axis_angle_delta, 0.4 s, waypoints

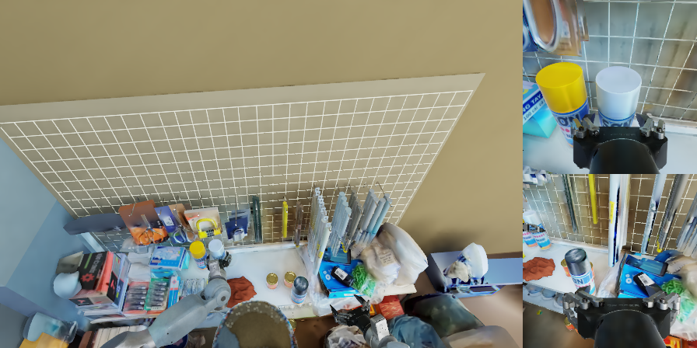R 306 -323 198, 79 23 -56, 29 -96 1, 104. L 595 177 115, 84 10 -54, 13 -99 1, 79. Camera -55 -17 1283, 70 -3 -71, -8 -100 -3

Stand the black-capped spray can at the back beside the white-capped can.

left position: -5.1 -1.1 1.0; rotation: -0.20 0.38 -0.90 0.4; gripper: 8.0
